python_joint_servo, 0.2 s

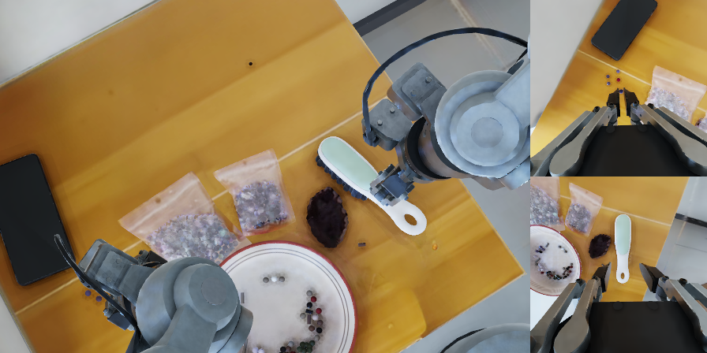R joints 38 36 -104 128 147 0 57, 324 -186 109, 15 -1 -99, -9 -100 0, 53. L joints -9 -56 77 -97 -130 -2 -63, 510 122 41, 40 7 -91, 17 -98 1, 7. Camera 256 143 1139, 18 -22 -96, -77 -63 0
right.servo_j([0.658, 0.633, -1.809, 2.232, 2.574, 0.000, 0.998])
right.gripper.move(0.053)
left.servo_j([-0.152, -0.977, 1.339, -1.691, -2.271, -0.036, -1.091])
left.gripper.move(0.007)

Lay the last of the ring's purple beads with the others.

right.gripper.move(0.054)
left.servo_j([-0.137, -0.987, 1.350, -1.668, -2.249, -0.050, -1.080])
left.gripper.move(0.000)
